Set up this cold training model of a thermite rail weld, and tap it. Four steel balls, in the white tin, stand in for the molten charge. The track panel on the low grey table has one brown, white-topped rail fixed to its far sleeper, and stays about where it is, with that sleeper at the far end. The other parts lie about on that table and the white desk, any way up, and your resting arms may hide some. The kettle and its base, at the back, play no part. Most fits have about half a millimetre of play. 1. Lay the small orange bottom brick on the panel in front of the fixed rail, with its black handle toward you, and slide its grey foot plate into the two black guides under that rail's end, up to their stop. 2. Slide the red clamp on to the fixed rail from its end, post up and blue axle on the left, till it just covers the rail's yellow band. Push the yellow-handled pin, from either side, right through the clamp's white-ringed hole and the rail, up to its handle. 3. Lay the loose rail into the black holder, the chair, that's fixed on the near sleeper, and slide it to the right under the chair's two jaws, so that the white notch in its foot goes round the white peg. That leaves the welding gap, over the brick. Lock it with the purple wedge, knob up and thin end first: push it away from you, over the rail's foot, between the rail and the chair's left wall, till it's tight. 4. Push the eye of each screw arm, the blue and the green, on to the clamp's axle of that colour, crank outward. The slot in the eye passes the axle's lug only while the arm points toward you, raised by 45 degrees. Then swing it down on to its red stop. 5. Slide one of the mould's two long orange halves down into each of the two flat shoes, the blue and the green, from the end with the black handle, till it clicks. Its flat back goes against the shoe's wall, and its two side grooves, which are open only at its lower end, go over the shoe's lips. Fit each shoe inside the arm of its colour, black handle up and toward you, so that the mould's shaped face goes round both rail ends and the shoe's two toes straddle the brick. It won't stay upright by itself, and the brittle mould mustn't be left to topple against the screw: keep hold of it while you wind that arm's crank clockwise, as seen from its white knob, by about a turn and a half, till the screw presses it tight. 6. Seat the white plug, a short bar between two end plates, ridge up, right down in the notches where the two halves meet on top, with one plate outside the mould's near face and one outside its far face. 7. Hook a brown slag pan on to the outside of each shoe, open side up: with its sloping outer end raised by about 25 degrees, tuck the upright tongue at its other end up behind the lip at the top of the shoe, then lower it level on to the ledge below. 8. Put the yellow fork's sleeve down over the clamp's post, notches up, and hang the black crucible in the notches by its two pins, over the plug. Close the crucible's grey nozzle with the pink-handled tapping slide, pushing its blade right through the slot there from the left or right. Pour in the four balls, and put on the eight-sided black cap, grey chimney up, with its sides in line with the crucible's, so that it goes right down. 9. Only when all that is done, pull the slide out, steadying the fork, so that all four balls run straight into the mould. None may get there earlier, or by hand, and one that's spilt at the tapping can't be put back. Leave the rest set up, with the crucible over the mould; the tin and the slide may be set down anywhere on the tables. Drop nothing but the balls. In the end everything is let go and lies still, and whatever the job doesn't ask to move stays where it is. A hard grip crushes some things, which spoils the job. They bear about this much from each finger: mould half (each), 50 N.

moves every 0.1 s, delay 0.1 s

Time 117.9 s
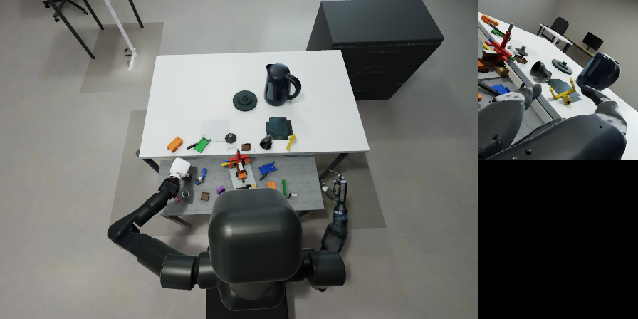C567 R590736330432502573562448559045e575762228 L421773352470594516543499590039e383724268

L493507498496489493500
L496504500498493496500e509517492
L496504500499493496500e511520491
L498506497498492494500
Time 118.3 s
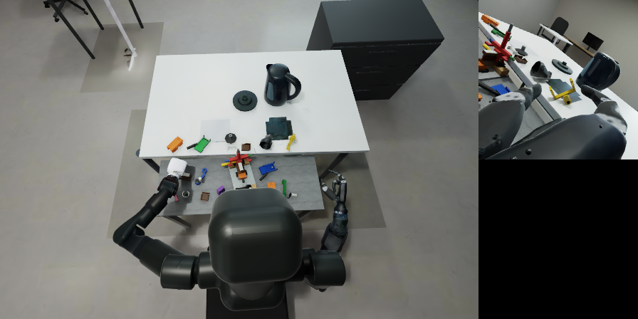C567 R590736330432502573562448559045e575762228 L418774352475596510532499595039e386730266

L495508496496491494500
L494506498497492494500e511517493
L497503499499495496500e511516494
L501504498499497497500
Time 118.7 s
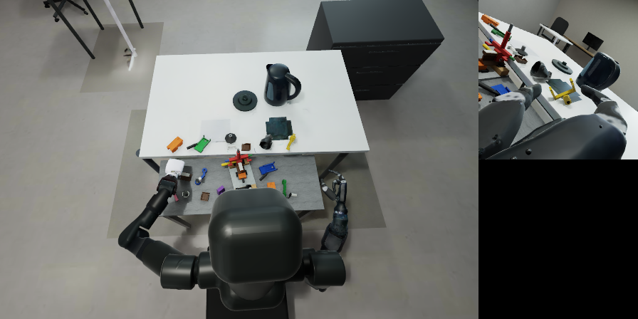C567 R590736330432502573562448559045e575762228 L416775351480598505523500597039e389735264

L502504498
L502502499
hold
hold
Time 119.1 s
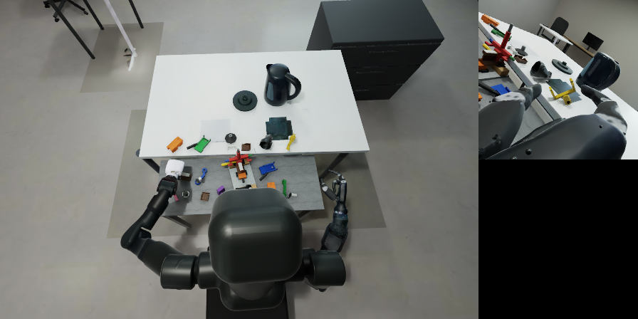C567 R590736330432502573562448559045e575762228 L416776351481598504521500598039e390737263

hold
hold
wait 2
L501507500
L502514500
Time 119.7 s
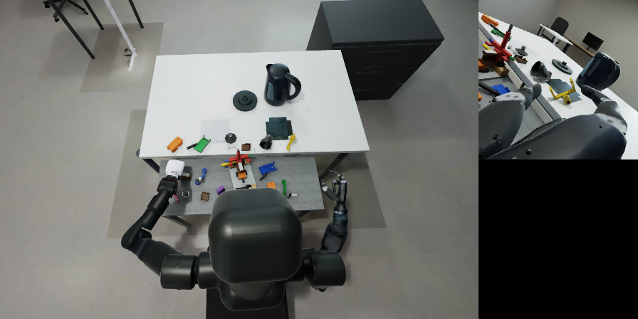C567 R590736330432502573562448559045e575762228 L416776351482598503521501598039e391737263

L501517499
L500516499e515518492
L499513499e516519492
L501512499
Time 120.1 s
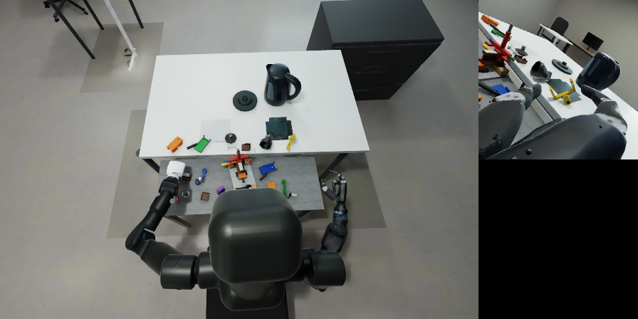C567 R590736330432502573562448559045e575762228 L416781351481598504521500598039e393741262

L500507499499501499500
L500502499
L500498501501501500460e508508497
L501497501501500500460e509509497
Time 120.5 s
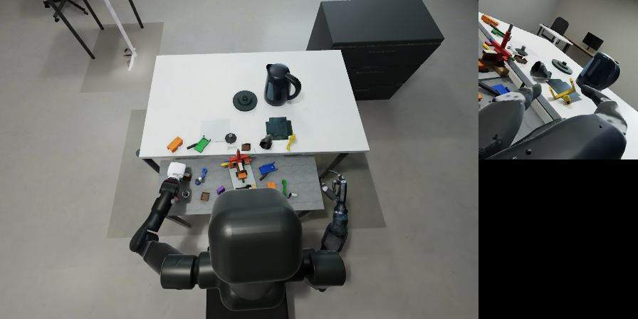C567 R590736330432502573562448559045e575762228 L416784351481598503522501598030e396744260

L502499500500500499485
L502500500500500500485
L501500500500500500485
hold
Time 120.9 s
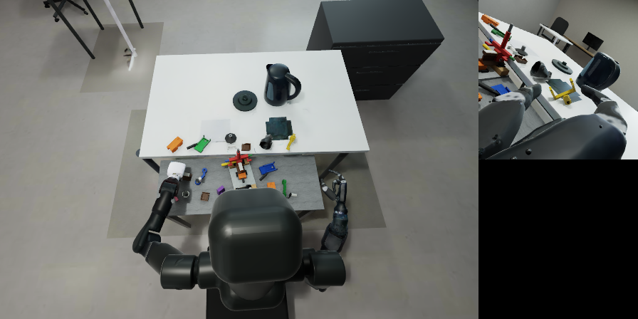C567 R590736330432502573562448559045e575762228 L416783351481598503522501598021e398746260

L500500500e506505498
Le506506498
L500495501
L498489502
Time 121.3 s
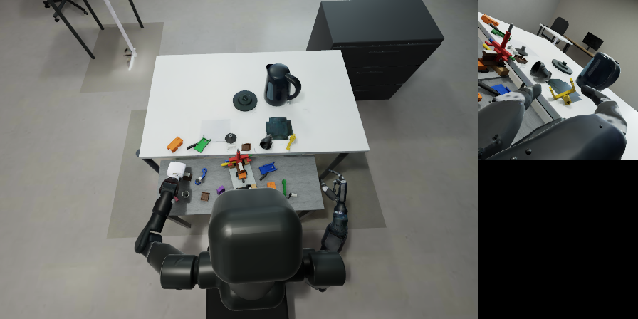C567 R590736330432502573562448559045e575762228 L416783351482598503521501598021e399747260

L497485502
L498481503
L497475504e500499503
L497473504e500498504
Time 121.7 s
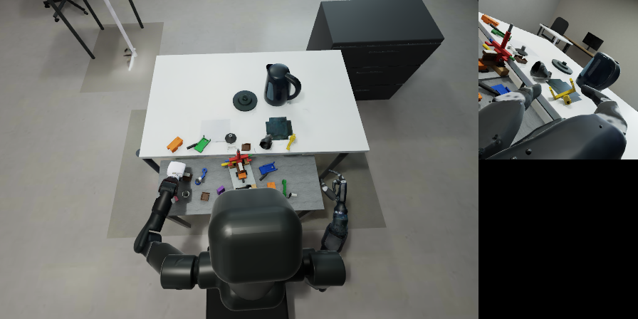C567 R590736330432502573562448559045e575762228 L416780350483598501522503598021e399746260

L498480504503499500490
L499489504
L499495503
L497496502
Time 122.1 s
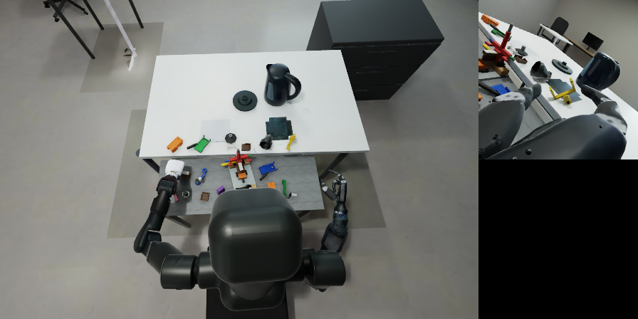C567 R590736330432502573562448559045e575762228 L416775350483598502521501598021e398746261

L497496502
L497496502
L499497502
L500498501
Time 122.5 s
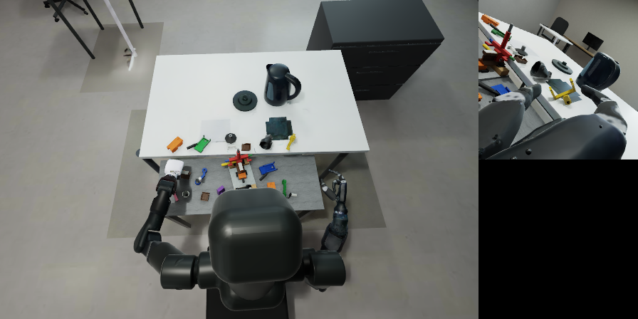C567 R590736330432502573562448559045e575762228 L416775351482598503521501598021e398746261

hold
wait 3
L510489498501505500490
L521478495501509499490
L533468490502514498490
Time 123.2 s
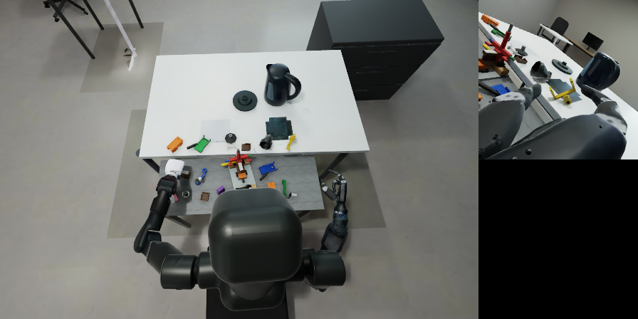C567 R590736330432502573562448559045e575762228 L418772350483598504524501597021e398745261

L536464485502516499490
L534470483502516501490
L531476484501515503490
L526483486500513503490
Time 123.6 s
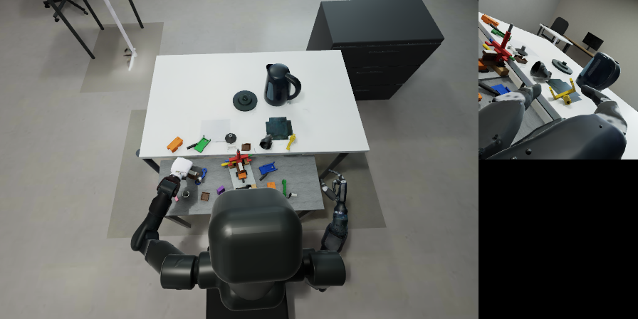C567 R590736330432502573562448559046e575762228 L431760345485599509542498591021e396743264

L530488489500514504490
L533491491501516505490e498488518
L528494494500513504490e496488515
L528497497500512502490
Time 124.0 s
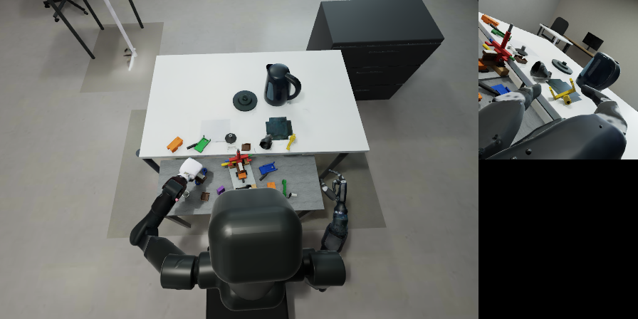C567 R590736330432502573562448559046e575762228 L443756341482598511558502581021e396740268

L532500498500512501490
L534502498500512501490
L538503495499513499490e509497517
L539503493499514498490e508495517
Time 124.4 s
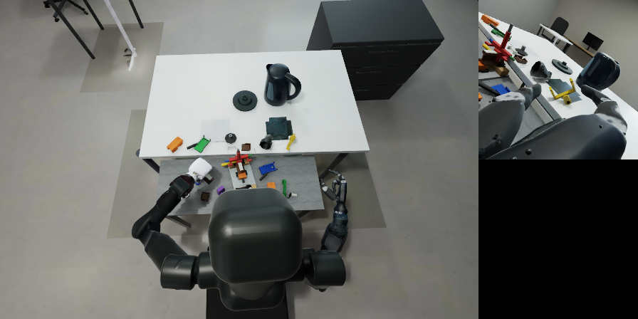C567 R590736330432502573562448559046e575762228 L454756340482597514570503571021e398739274

L536503493499513498490
L536504492499513498490
L538503491499514498490
L536503491498513498490e511497516
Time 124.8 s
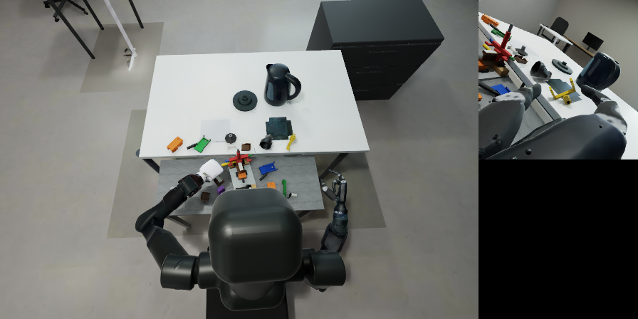C567 R590736330432502573562448559046e575762228 L467757338487598516581501558021e401738279

L536504491499513498490e511495517
L536504490499514499490
L535504490499513499490
L534504490500513499490
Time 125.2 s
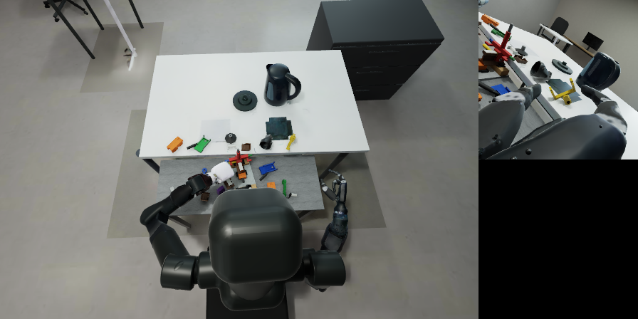C567 R590736330432502573562448559046e575762228 L480758335491598517590501543021e406737285

L531504490500512499490
L527504491500511499490e508491516
L520503493499508499490e503487515
L514505495500506501490
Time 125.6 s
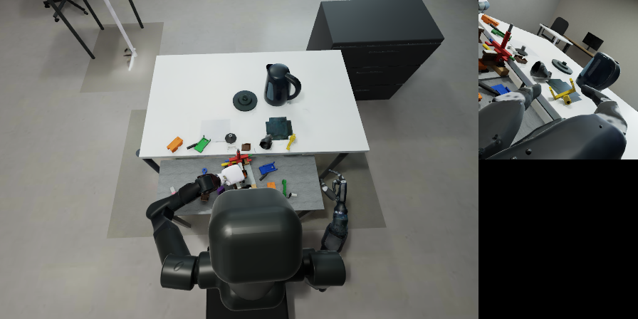C567 R590736330432502573562448559046e575762228 L492759331496598518596499528021e410737290

L510506498500504501490
L510506497499504500490
L510506496499504500490e501492508
L506507497e498490507
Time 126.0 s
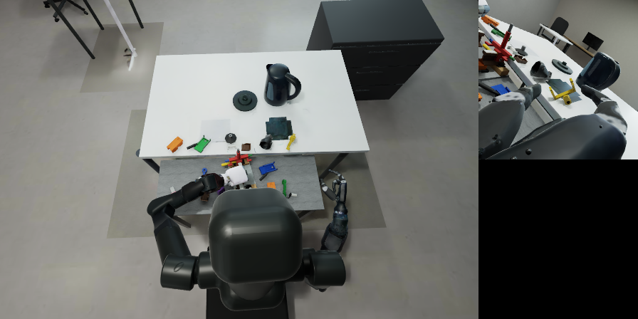C567 R590736330432502573562448559046e575762228 L495761331496598518597499523021e412735293

L502508499
L498510501
L498510500
L499507499e496496501
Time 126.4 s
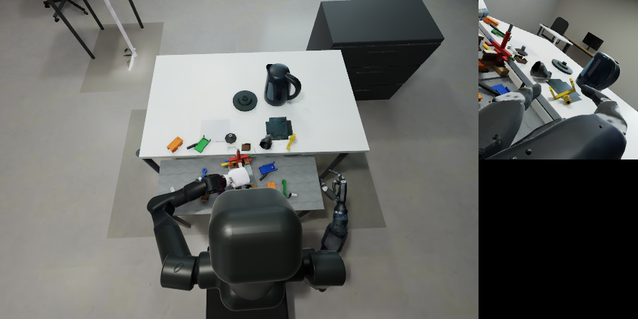C567 R590736330432502573562448559046e575762228 L497763330497598519598499521021e412733294

L499505498e496495501
L498503500
L499501501
hold
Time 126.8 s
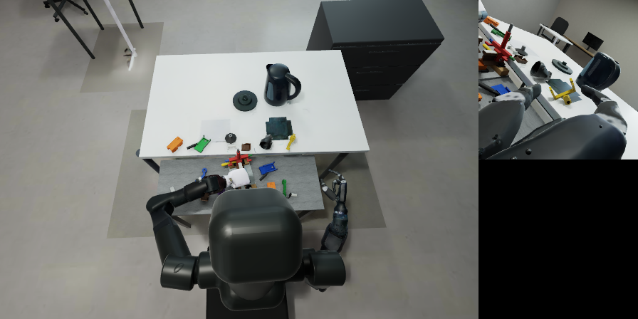C567 R590736330432502573562448559046e575762228 L497764330496598519598500521021e411732294

hold
hold
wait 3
L500503500
L501506500
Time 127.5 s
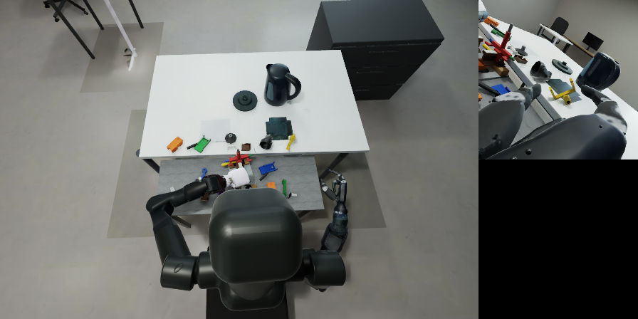C567 R590736330432502573562448559046e575762228 L497764330497598518598499521021e411732294

L500508500
L500508500e498497501
L500508500e498496502
L499508501
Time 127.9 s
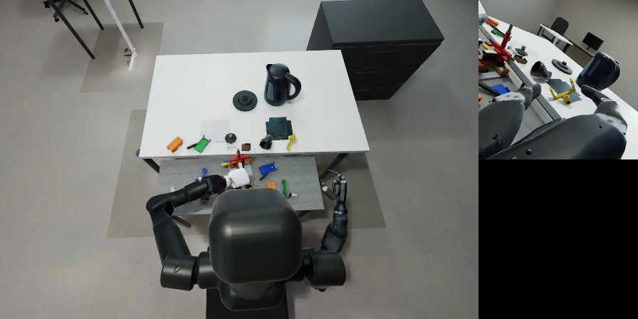C567 R590736330432502573562448559046e575762228 L497767330497598517598499521021e411732294

L499505502
L499504501
L500504500
L500505499
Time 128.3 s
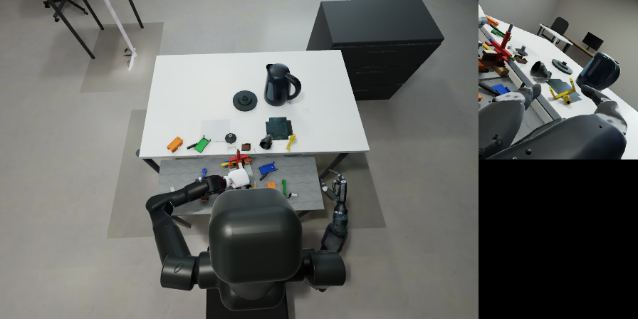C567 R590736330432502573562448559046e575762228 L497768331497598518598499522021e410732294

L500505499e498496503
L501506498e498495503
L499504500
hold
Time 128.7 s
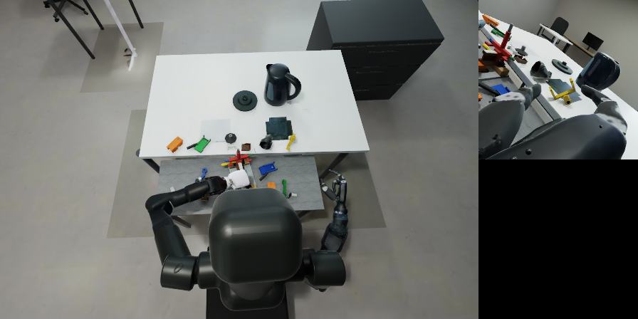C567 R590736330432502573562448559046e575762228 L497771330497598517598500521021e410731295

hold
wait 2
L500503501
L500506501500499500490
L500506500
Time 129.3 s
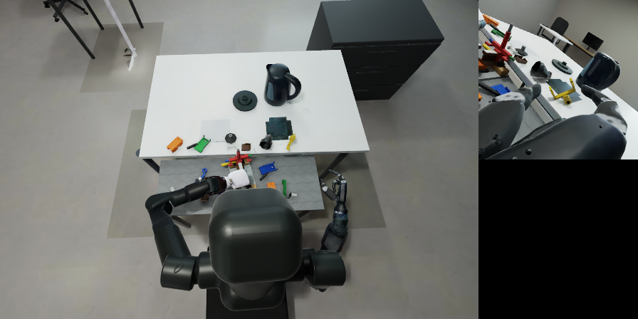C567 R590736330432502573562448559046e575762228 L497771331497598518598499522021e410731295

L501507499
L501509498500500500490
L500509497
L500509496
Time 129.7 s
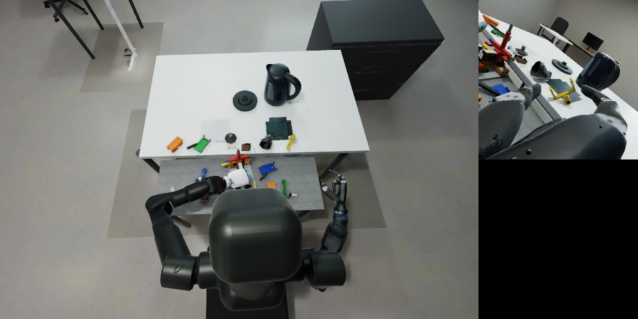C567 R590736330432502573562448559046e575762228 L497772332497598519597499523021e410732294

L500507496
L500505497e500498501
L500503497e499497502
L500503498
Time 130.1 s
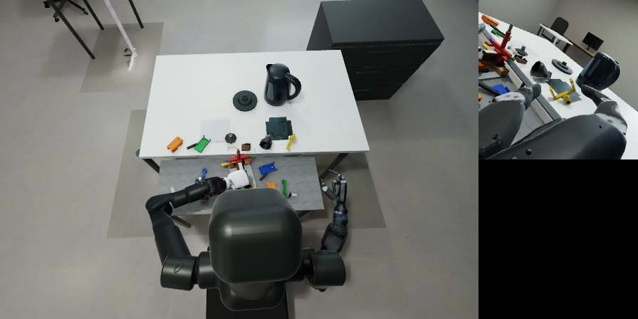C567 R590736330432502573562448559046e575762228 L497774331497598519597498523021e410732294

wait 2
L502501501
L505501502
L507501502
L509500500500500501490
